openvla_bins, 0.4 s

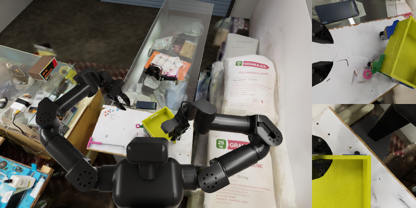R 89 185 1019, -23 65 73, -59 -69 42, 7. L -185 14 1134, 48 68 55, -48 73 -49, 34. Camera 1091, 3 -55 -84

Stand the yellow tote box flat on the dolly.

128 127 129 129 127 128 0 128 128 128 128 128 128 87
